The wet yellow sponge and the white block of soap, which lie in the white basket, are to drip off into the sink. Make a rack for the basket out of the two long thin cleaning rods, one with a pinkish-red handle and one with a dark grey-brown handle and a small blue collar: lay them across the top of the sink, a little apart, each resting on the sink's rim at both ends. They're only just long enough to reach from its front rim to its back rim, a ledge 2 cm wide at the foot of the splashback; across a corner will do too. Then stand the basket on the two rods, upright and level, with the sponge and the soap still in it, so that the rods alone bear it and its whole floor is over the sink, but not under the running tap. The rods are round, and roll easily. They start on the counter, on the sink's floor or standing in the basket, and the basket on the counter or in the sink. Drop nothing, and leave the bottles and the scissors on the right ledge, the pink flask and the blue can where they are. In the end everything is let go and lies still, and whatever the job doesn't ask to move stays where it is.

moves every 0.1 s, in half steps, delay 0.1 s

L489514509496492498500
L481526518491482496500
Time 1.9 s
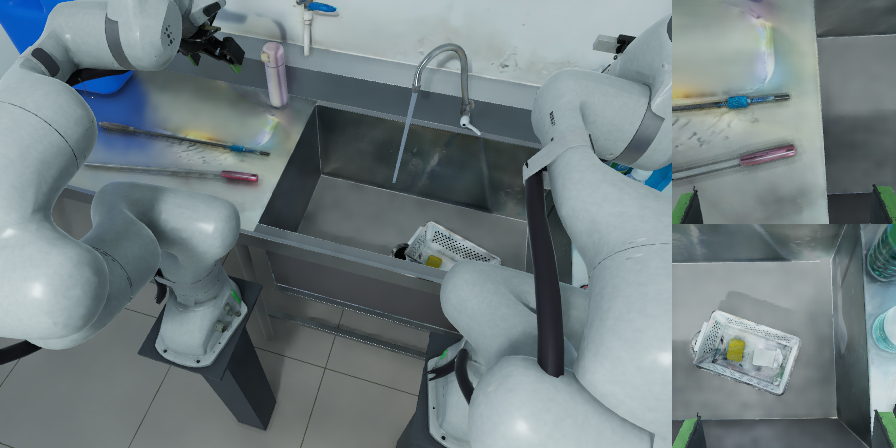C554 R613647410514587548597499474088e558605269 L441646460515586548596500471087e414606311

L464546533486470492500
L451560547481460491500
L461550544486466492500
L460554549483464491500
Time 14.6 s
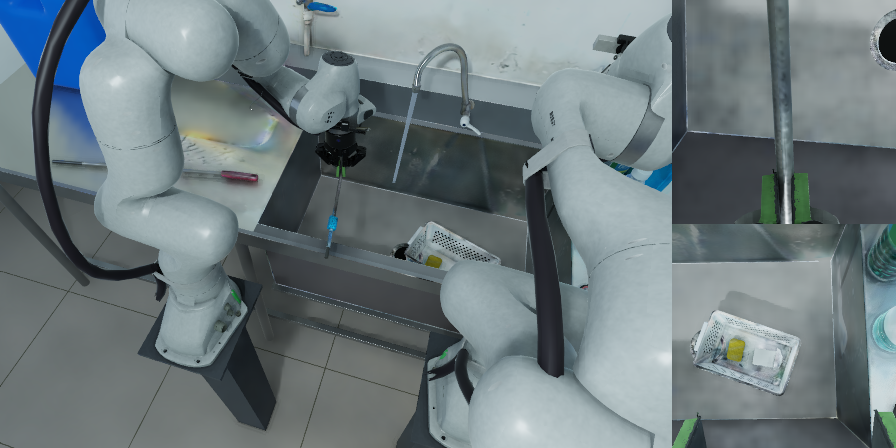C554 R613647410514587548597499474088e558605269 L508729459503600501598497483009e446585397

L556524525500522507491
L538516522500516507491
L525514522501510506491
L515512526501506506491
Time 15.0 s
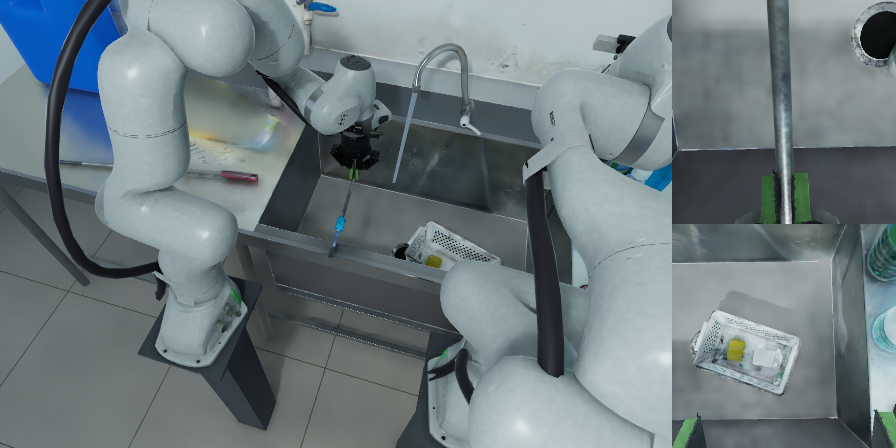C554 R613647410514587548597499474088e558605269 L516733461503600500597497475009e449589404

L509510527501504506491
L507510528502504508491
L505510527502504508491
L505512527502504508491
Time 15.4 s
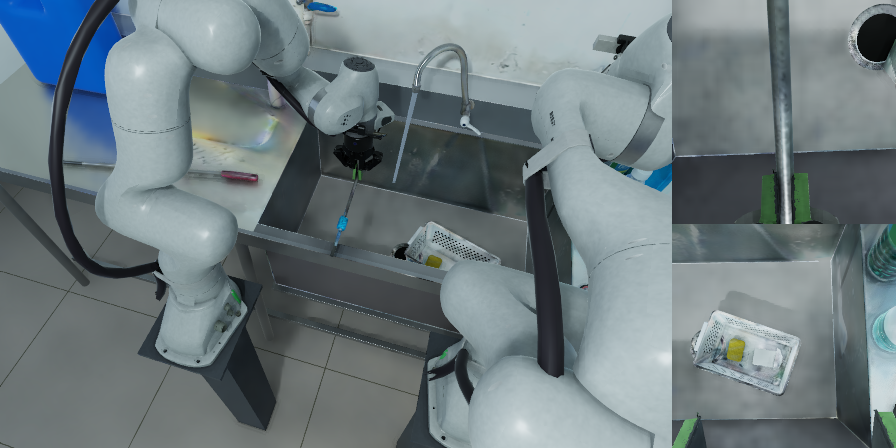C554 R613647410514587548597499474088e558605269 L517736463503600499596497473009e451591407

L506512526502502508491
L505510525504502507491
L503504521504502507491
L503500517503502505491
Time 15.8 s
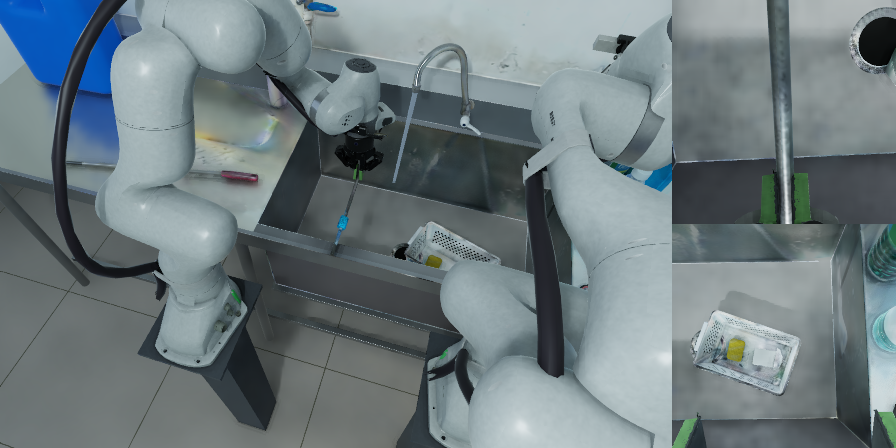C554 R613647410514587548597499474088e558605269 L517738464503600499596497473009e452592409

L502496515503502505491
L501494513504502507491
L501494513504502507491
L500494512503500505491
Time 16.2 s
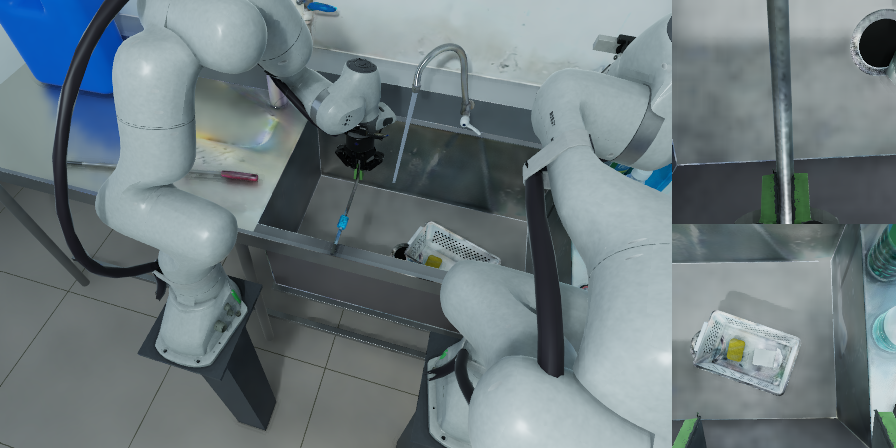C554 R613647410514587548597499474088e558605269 L518738465502600500596498471009e452593410

L500496507
hold
hold
hold
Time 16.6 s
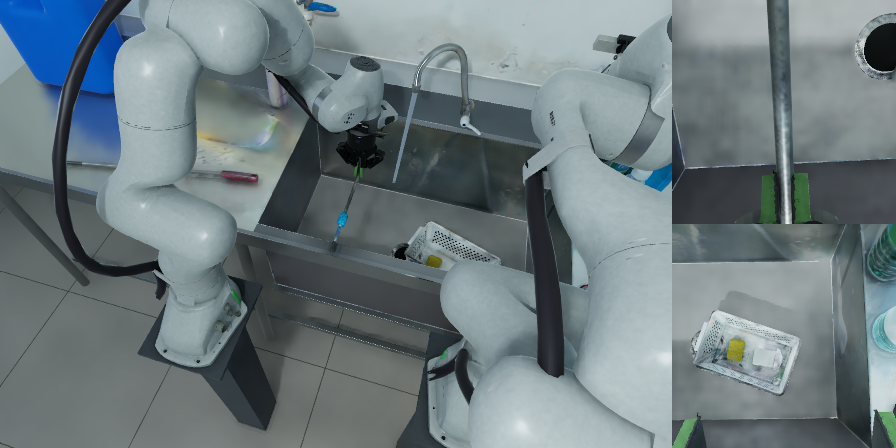C554 R613647410514587548597499474088e558605269 L518737466500600500596500472009e453593409

hold
hold
hold
hold
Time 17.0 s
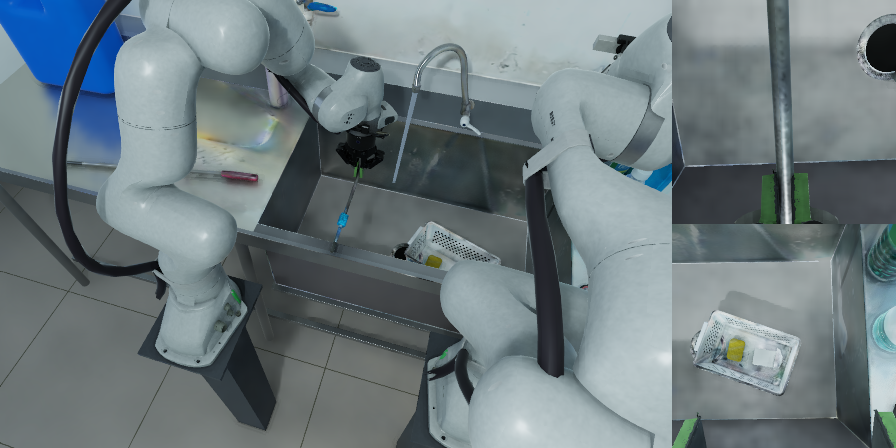C554 R613647410514587548597499474088e558605269 L518737466500600500596500472009e453593410

L501506502
L500510504
L501514506
L502518508
L505520509
L508516509
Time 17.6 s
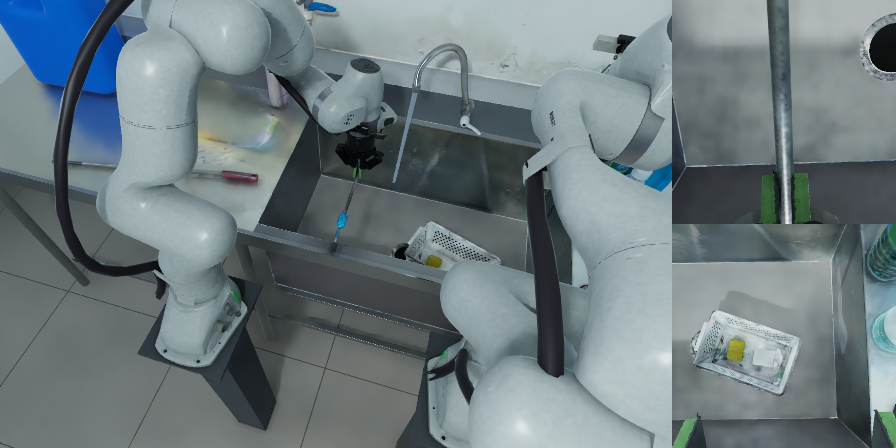C554 R613647410514587548597499474088e558605269 L517739467499600500596501472009e453594411

L509516507
L509516507
L508516505
L508516505
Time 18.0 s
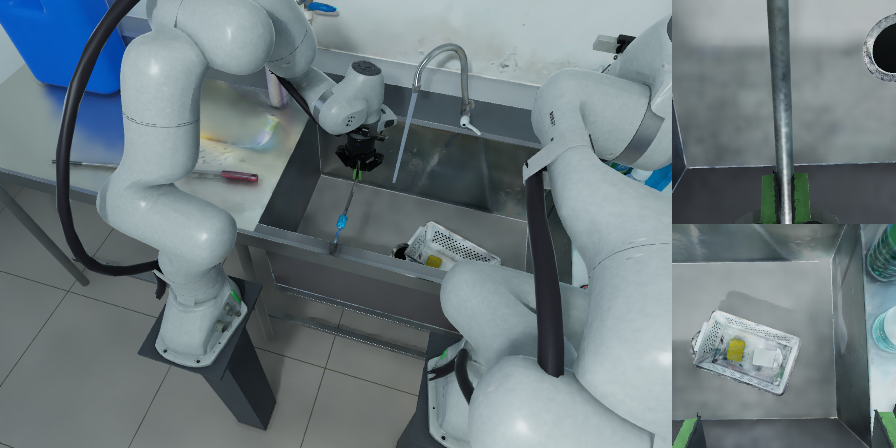C554 R613647410514587548597499474088e558605269 L517741467498600499596501472009e454595412

L508516505
L508516505
L506520503
L506524503
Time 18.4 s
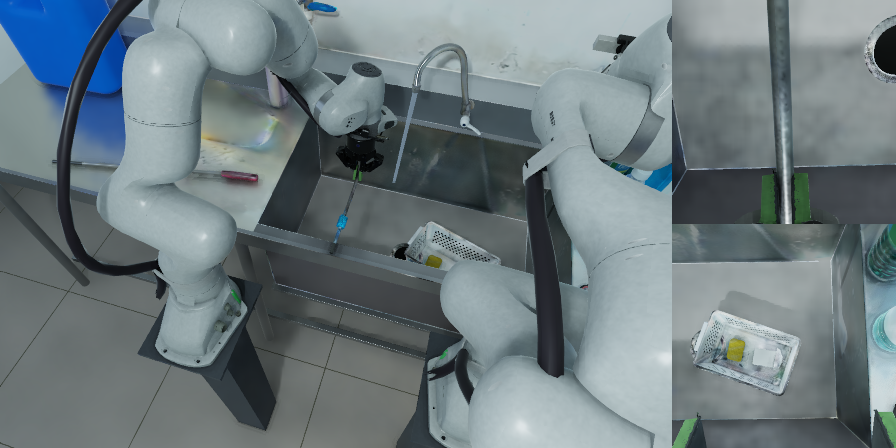C554 R613647410514587548597499474088e558605269 L517742467498600500596502472009e455596413

L505528501
L500500500500500500491
hold
hold
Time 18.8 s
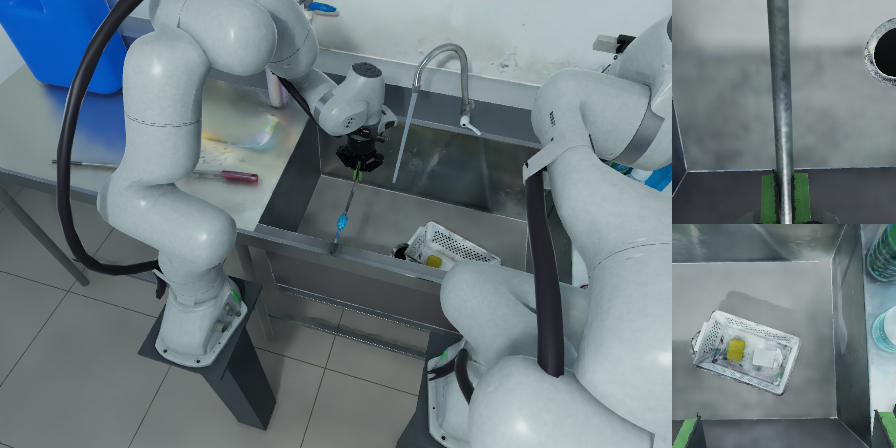C554 R613647410514587548597499474088e558605269 L517742468498600500596502472009e455596413

hold
L500500504
L503500510
L504500514
L506500515
L506502510
L503502505
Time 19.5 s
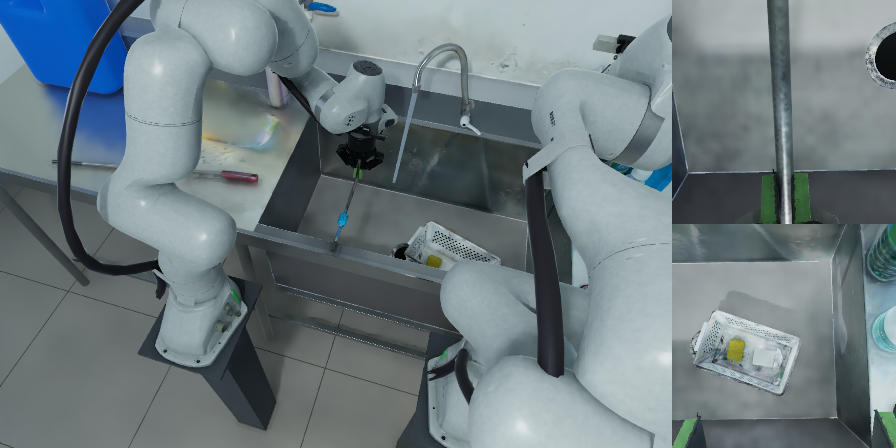C554 R613647410514587548597499474088e558605269 L518742470498600500596502473009e455596413

hold
hold
hold
L502500499500502500537
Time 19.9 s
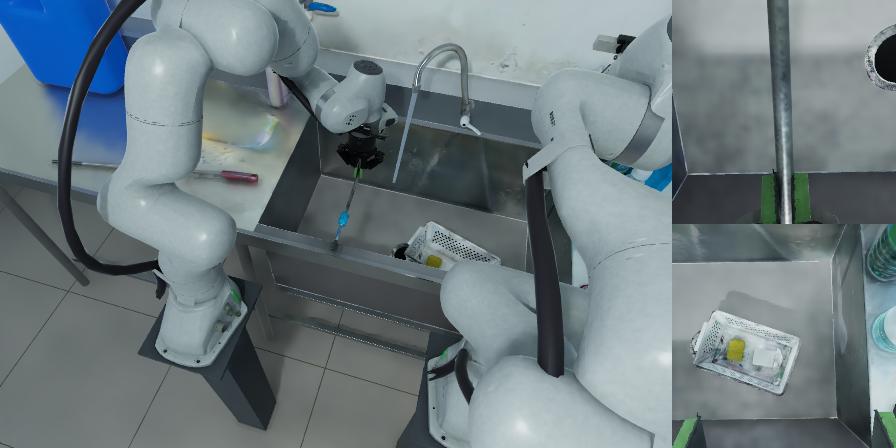C554 R613647410514587548597499474088e558605269 L518742470498600500596502473009e455596414

L502500499500502500537
L502500499500502500537
L500502500500502500526
L497502499500502500513
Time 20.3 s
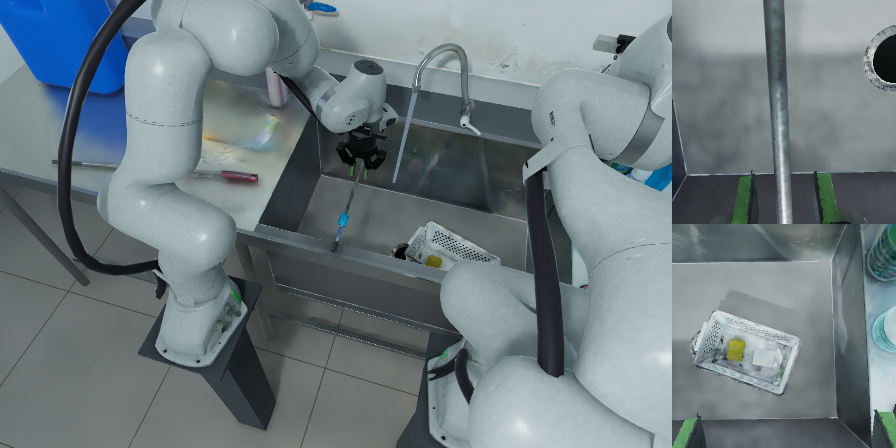C554 R613647410514587548597499474088e558605269 L518742470498600500596502473045e455596414

hold
hold
hold
hold
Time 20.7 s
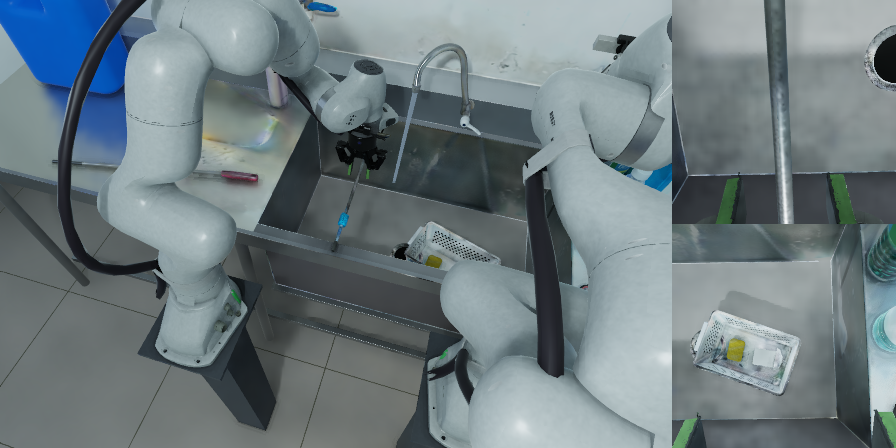C554 R613647410514587548597499474088e558605269 L518742470498600500596502472046e455596414

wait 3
L499478498
L499456498
L488424500499502498500
L478392499497504499500
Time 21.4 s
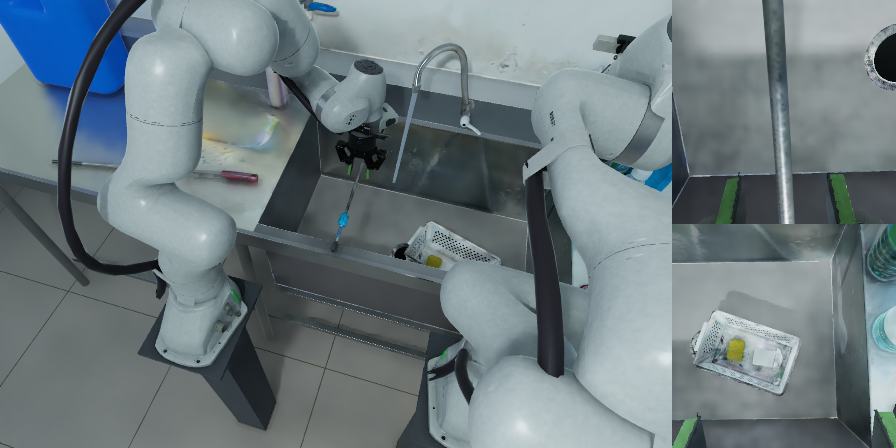C554 R613647410514587548597499474088e558605269 L518740470498600501596502471046e454595412

L451392499495512499500
L426404497492518498500
L405426493489520497500
L422454486491514496500
